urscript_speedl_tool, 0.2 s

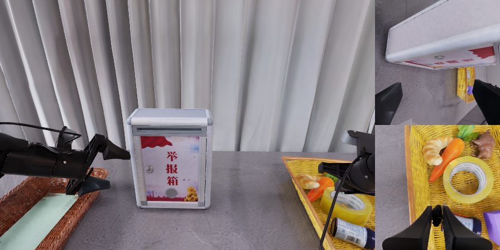R 372 322 394, 6 82 56, 94 14 -31, 13. L -169 280 404, 71 49 51, 56 -83 1, 92. Camera 461, 0 38 92, 100 0 0

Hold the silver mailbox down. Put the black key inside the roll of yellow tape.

speedl(in_tool([0.017, 0.058, 0.015, -0.17, -0.09, -0.05]), a=5) # right
rq_move(235) # right
speedl(in_tool([0.000, 0.000, 0.000, 0.00, 0.00, 0.00]), a=5) # left
rq_move(22) # left
